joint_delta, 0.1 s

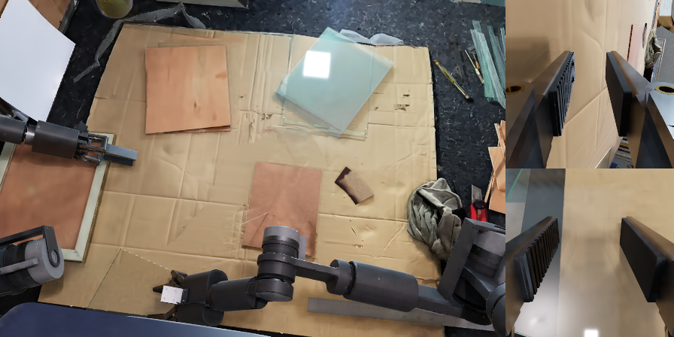R joints -52 91 9 -99 40 62 -3, 191 161 24, -1 66 -75, 100 3 0, 45. L joints -111 -90 66 -84 -58 112 -4, 485 292 45, 10 -89 -45, 5 -44 89, 23. Camera 49 -49 975, 43 6 -90, 14 -99 0

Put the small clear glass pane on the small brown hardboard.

R501500499500500500501501 L500500500500500500500501
